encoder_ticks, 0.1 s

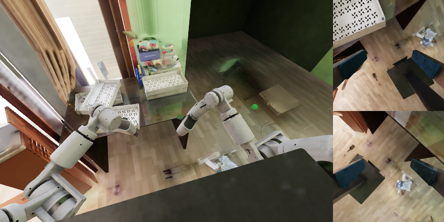R joints -67 85 76 -96 21 97 -24, 474 -183 176, 27 26 -93, 69 -73 0, 94. L joints -122 -109 135 -67 -5 85 -18, 535 99 167, 26 -16 -95, -51 -86 0, 94. Torso joints 329. Base. Head -16 52. Camera 59 -16 853, 63 -15 -76, -26 -97 -3
1287,3018,2910,961,2288,3146,1773,94,660,808,3581,1286,1992,3016,1840,94,329,0,0,2048,1867,2640

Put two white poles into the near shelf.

1287,3018,2910,961,2288,3146,1773,94,660,808,3581,1286,1992,3016,1840,94,329,10,1,2051,1867,2639
